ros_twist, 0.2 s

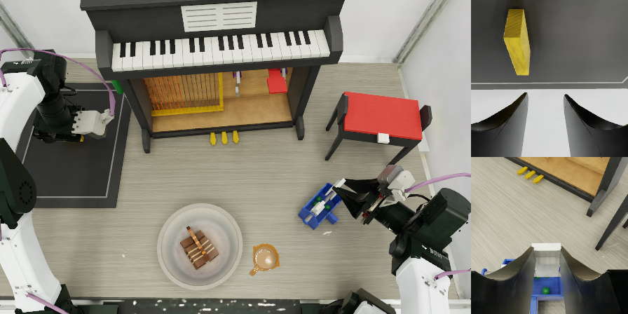R 266 -289 151, 71 69 -13, 70 -72 3, 28. L 435 415 78, 0 20 -98, -100 0 0, 40. Camera 12 -44 826, 43 -2 -90, 0 -100 2

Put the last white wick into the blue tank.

right_twist: {linear: {x: 0.006, y: -0.005, z: -0.026}, angular: {x: -0.05, y: -0.08, z: -0.02}}
right_gripper: {position: 0.000}
left_twist: {linear: {x: 0.000, y: 0.000, z: 0.000}, angular: {x: 0.00, y: 0.00, z: 0.00}}
left_gripper: {position: 0.040}
